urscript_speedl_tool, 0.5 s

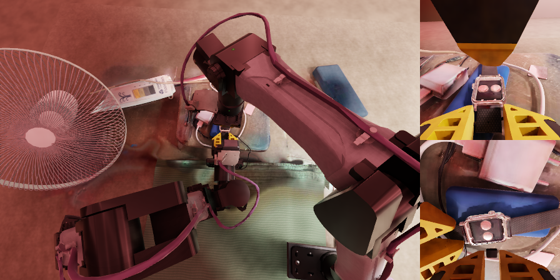R 35 481 195, -1 100 2, 19 -2 98, 7. L 29 518 151, 4 9 100, 100 1 -4, 20. Camera 544, -3 96 26, 100 3 0

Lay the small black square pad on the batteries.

speedl(in_tool([0.000, -0.001, 0.004, 0.00, 0.01, -0.01]), a=5) # right
rq_move(246) # right
speedl(in_tool([0.000, 0.000, 0.000, 0.00, 0.00, 0.00]), a=5) # left
rq_move(213) # left
